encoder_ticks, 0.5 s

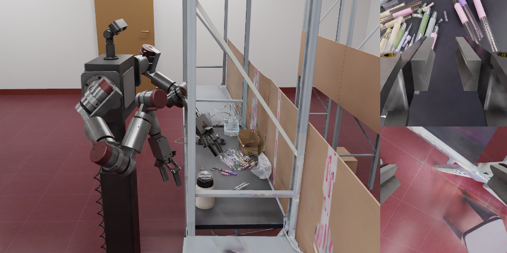R joints 135 -27 -88 -123 84 130 12, 313 -471 136, 30 -1 -95, 63 -75 21, 82. L joints 22 100 -9 -74 -29 80 -52, 469 -16 79, 55 -26 -79, -66 -72 -23, 21. Camera 519 -1775 855, -10 93 -34, 99 11 0
3585,1739,1050,646,2999,3530,2183,82,2298,3183,1942,1210,1719,2959,1458,21

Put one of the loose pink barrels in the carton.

3585,1739,1050,646,2999,3530,2183,82,2344,3270,1932,1268,1753,2950,1253,22
